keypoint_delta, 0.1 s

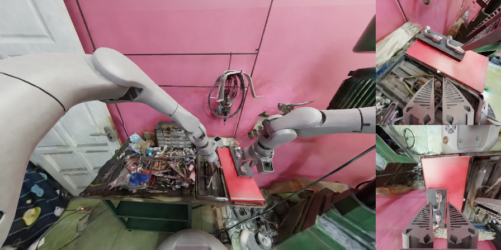R 335 510 412, 8 94 33, -99 5 10, 45. L 182 554 449, 44 88 18, 43 -3 -90, 23. Base. Camera 649, 0 50 86, 100 0 0

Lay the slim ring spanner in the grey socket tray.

R500500500504500500496500501 L501503499495501509505500489 B500500500
